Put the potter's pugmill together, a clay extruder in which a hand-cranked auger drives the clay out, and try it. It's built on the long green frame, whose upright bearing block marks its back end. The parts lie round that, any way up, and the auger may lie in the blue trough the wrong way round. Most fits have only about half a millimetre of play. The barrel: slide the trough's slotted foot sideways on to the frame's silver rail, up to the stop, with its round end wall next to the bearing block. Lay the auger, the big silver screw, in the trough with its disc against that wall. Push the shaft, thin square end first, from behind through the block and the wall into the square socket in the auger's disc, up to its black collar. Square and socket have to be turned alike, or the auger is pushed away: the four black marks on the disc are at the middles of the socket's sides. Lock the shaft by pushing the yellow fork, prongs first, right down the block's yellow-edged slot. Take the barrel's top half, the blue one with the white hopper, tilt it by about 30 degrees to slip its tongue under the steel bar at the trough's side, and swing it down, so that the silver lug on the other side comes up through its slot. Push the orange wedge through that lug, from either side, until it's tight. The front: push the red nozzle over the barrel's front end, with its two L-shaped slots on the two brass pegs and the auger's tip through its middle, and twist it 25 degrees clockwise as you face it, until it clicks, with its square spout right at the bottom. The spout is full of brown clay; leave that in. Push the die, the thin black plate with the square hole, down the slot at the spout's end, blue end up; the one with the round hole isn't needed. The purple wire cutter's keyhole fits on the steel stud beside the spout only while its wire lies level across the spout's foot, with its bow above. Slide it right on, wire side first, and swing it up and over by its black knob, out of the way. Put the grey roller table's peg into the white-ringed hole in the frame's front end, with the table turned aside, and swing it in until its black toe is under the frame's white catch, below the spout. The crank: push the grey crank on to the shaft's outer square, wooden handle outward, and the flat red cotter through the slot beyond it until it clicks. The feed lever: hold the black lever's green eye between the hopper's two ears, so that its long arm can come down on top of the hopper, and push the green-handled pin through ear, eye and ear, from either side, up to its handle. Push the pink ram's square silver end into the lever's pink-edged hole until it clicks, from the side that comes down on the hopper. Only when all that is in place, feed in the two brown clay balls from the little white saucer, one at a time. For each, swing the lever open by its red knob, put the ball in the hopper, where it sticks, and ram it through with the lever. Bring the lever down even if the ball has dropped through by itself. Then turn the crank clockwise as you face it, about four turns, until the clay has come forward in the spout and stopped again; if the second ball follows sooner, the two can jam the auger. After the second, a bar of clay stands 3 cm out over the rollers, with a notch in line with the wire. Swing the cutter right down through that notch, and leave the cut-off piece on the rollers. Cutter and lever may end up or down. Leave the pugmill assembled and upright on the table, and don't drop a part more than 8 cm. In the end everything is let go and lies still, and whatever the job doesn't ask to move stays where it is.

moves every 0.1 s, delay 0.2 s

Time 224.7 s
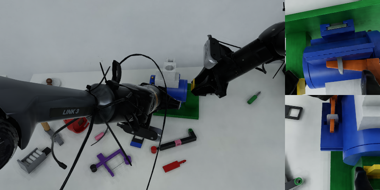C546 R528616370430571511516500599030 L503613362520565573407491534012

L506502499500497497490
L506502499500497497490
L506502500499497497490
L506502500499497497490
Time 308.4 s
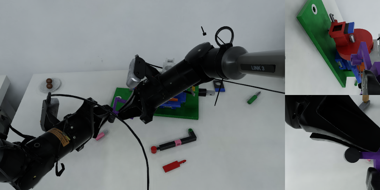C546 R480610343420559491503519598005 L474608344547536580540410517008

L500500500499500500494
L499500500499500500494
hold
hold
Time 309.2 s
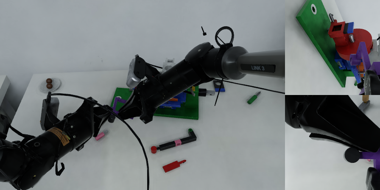C546 R480610343420559491503519598005 L474607344547536580540410517006

R500500500500500500511
hold
hold
hold
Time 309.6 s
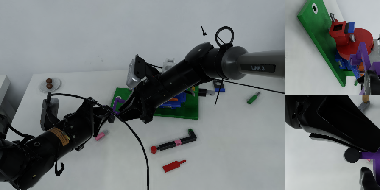C546 R480610343420559491503519598019 L474608344547537580540410518006

hold
R507495501
R514490501
R520486502
R522486501
R516492499
R509498497
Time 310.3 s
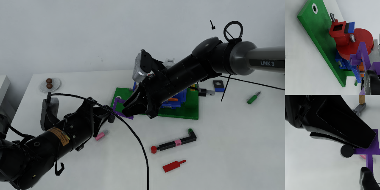C546 R483606344419558492504519598019 L474608344547537580540410518006

R503502496
R501502496
R501502497
R501502497
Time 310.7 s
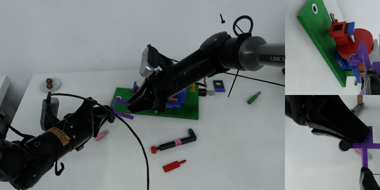C546 R486605344419558492504518598019 L474608344547537580540410518006

R501501498
hold
hold
hold
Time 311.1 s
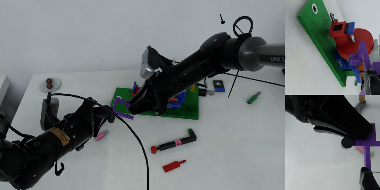C546 R487605344420559491503519598019 L474608344547537580540410518006

hold
R506491500505497498500 L495501510505499510494
R513482499510495496500 L489502520509498520494
R521475507520490489500 L486503530512497530494
R526472515527486483500 L484508534510496534494
R522470536534488479500 L488511533507498536494
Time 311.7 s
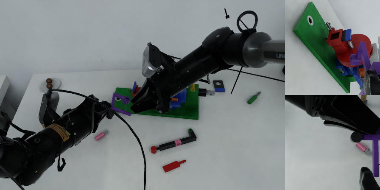C546 R489602343422562491499513599019 L472606348543535583551414510006

R516469553537491479500 L491513531504499536494
R507474567540494482500 L495515528502501536494
R500483572540494485500 L497516526500502535494
R498504564534491486500 L501518524498504533494
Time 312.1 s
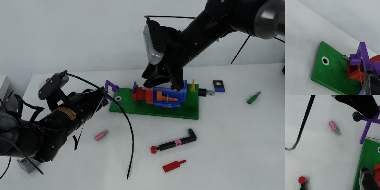C546 R496591355437577508484477596019 L468607360527539588580440502006

R499516558531489486500 L505519522496506531494
R501519543524491488500 L511520519497508529494
R501515531518493490500 L517521516498510528494
R498507520512497495500 L518519511499509523494
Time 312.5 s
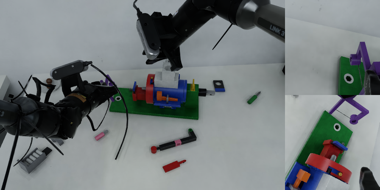C546 R497592374447580529468450581019 L467610368516546587596473496006

R496500513507499499500 L518516507500507518494
R495497509505500501500 L517513501500504509494
R495498507504500501500 L517511498499502504494
R495498506504500501500 L516508498
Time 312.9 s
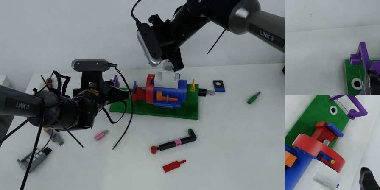C546 R498595378451580535461445574019 L472614373513548586599499486006

R495499506503500501500 L514506498
R496500505 L509505499
R498500503 L506505499
R499500502 L504504500
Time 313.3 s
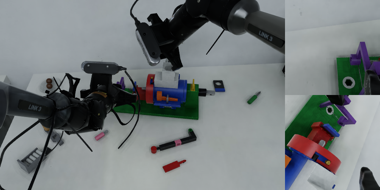C546 R497595379451579536462443573019 L476616372513549586599502484006

L503504500
L503504499
L503504499
L503503499
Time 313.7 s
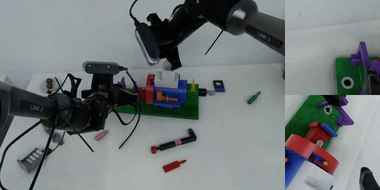C546 R497595380451579537462442572019 L476616372513549586599502484006

L502502500
hold
hold
hold
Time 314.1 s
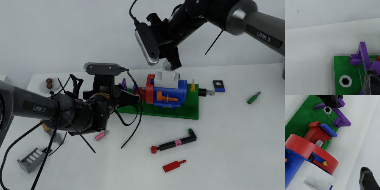C546 R497595380451579537462442572019 L477617372513549586599501484006

hold
L503501499500499499494
L505503498
L504503498
L503501499
L503500500
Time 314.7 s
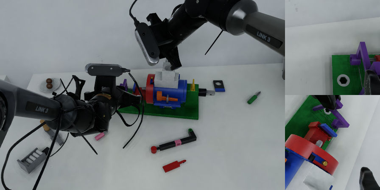C546 R497595380451579537462442572019 L478617372513549586599501485006

L503500500
L504500500
L502500500
hold
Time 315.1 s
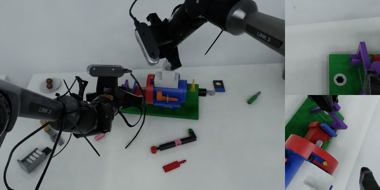C546 R497595380451579537462442572019 L479618371513549586599500486006

hold
hold
L502500500
L504499499
L506499499
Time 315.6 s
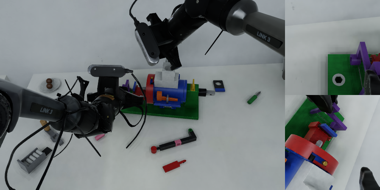C546 R497595380451579537462442572019 L480618371513549586599500486006

L506500499
L504500500
hold
hold
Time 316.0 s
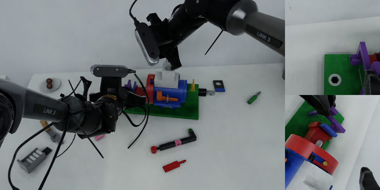C546 R497595380451579537462442572019 L481618371513549586599500485006

hold
L503499499
L506500499
L508500499
L509499499
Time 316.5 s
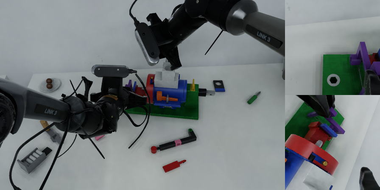C546 R497595380451579537462442572019 L482618371513549586599500485006

L508499498
L508500498
L506500499
L505500499
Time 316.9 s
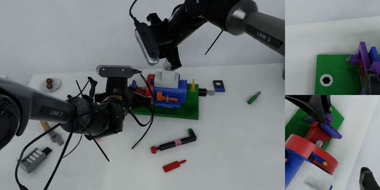C546 R497595380451579537462442572019 L484618371512549586599500486006

L504499499
L504499499
L504500499
L504500499
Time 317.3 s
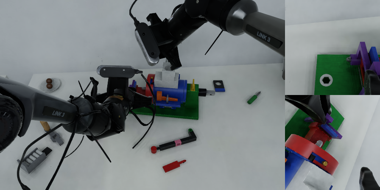C546 R497595380451579537462442572019 L485618371511549586599501487006

L504500499
L504499499
L504500499
L504500499
L503500499
L503500499
L503500499
L503500499
L503500499
L503500499
L502500499
L502500499
L502500499
L502500499
L502500499
L502500499
L502500499
L501500500
hold
L500500500500500500514
L500500500500500500513
L499500500500500501510
L494501502
L494501502
L494501502
